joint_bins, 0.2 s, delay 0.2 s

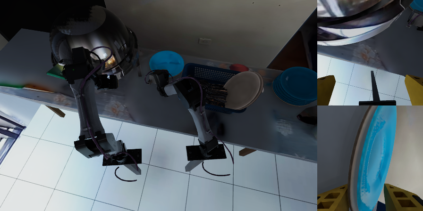R joints 30 132 75 24 35 -71, 530 -37 38, 88 -15 -44, 44 -6 90, 40. L joints 12 78 98 -84 7 11, 277 270 310, 45 -3 -89, -1 -100 2, 93. Camera -186 26 934, 47 -1 -88, -5 -100 -2

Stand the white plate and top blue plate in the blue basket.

128 128 129 127 128 128 12 128 128 128 128 128 128 255
